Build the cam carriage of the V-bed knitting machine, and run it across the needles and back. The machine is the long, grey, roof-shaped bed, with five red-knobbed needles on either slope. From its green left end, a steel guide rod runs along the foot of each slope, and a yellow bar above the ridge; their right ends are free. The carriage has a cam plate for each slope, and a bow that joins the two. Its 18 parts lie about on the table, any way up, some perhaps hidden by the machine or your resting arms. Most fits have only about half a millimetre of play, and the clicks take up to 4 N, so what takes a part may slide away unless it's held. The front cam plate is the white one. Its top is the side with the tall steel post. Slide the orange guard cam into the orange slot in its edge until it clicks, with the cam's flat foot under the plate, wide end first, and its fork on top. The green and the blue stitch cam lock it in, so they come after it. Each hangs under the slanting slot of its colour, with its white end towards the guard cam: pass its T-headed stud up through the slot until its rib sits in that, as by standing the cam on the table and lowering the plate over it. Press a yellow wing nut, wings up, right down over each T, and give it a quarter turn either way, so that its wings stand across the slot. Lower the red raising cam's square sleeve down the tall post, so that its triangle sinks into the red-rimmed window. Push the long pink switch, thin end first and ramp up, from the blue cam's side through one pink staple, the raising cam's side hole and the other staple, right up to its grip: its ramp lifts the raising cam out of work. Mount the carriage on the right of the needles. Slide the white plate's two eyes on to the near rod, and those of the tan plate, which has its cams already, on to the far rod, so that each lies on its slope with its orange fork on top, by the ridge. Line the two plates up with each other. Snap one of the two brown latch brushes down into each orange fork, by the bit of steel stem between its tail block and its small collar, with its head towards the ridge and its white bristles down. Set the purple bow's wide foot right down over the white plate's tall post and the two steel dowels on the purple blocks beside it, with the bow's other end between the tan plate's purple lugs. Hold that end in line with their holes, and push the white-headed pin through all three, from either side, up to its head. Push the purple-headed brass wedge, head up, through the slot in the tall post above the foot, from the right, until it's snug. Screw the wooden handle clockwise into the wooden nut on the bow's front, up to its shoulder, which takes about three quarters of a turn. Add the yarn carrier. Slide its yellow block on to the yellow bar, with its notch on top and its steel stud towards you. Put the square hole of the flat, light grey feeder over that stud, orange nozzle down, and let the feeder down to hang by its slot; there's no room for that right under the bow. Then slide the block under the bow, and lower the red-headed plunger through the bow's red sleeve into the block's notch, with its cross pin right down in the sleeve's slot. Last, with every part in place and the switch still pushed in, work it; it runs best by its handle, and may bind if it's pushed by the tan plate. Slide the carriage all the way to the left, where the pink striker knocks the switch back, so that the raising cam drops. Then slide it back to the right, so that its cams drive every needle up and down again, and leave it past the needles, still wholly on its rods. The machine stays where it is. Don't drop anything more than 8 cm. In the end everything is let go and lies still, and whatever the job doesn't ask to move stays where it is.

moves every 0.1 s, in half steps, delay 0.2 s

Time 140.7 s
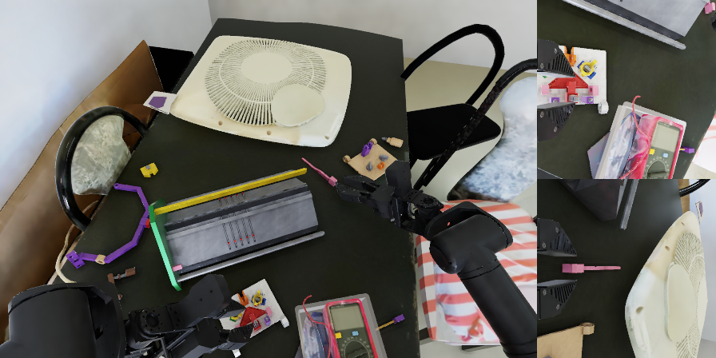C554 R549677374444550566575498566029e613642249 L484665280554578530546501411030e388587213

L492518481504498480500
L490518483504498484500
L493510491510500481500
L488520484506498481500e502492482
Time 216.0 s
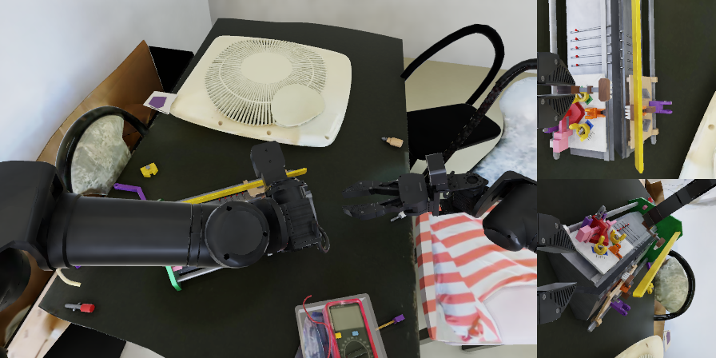C554 R543657347410542513514500599036e639604262 L503649331488592538596500529010e428569278

L517530510
L515534506e529504514
L511524507e525500509
L507518507502498502491
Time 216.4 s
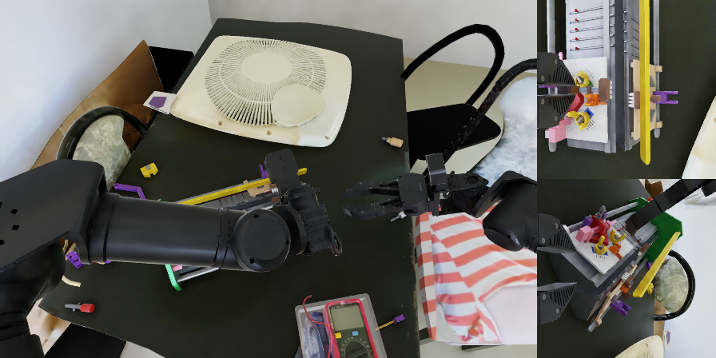C554 R543657347410542513514500599036e639604262 L507655332489591539595499530010e434571281

L507514505
L506514503
L505512505
L505514505
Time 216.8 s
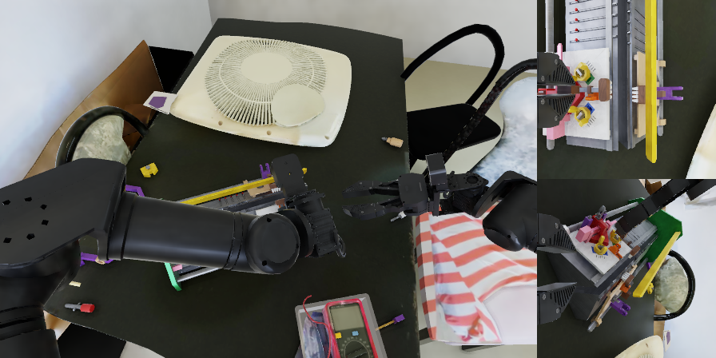C554 R543657347410542513514500599036e639604262 L508658333487591540595500530010e437572282

L507514505
L503508504
hold
hold
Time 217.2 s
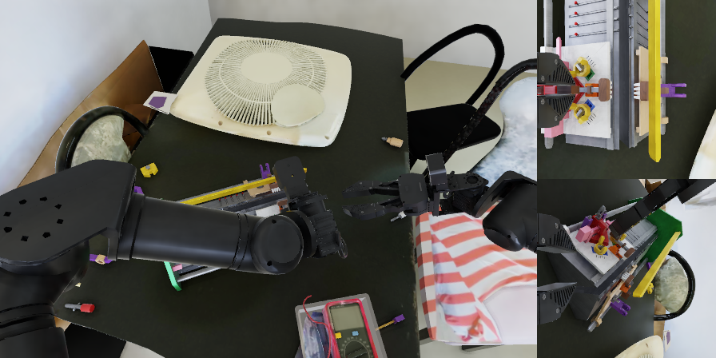C554 R543657347410542513514500599036e639604262 L510660334487591539595500530010e439573283

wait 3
L500502500
L500504500
L498508504
L497510508
L497512508
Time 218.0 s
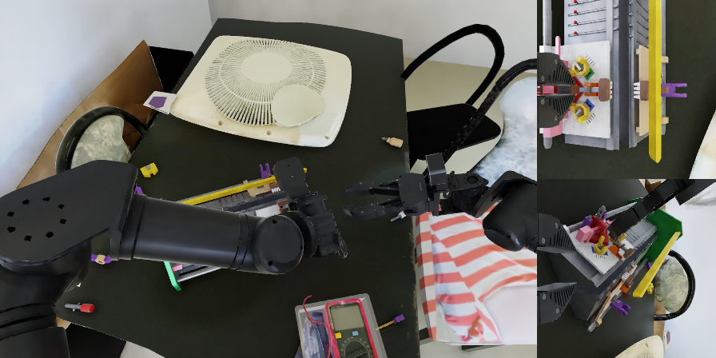C554 R543657347410542513514500599036e639604262 L509661335487591540595500531010e439574283

L497512506
L493512505498498502491
L491512505
L496508503
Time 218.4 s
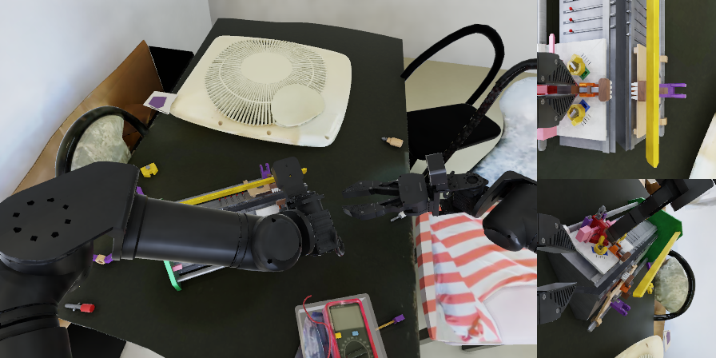C554 R543657347410542513514500599036e639604262 L509663336487591540595500531010e439575283

L496506501
L496506501
L494506501
L494506499
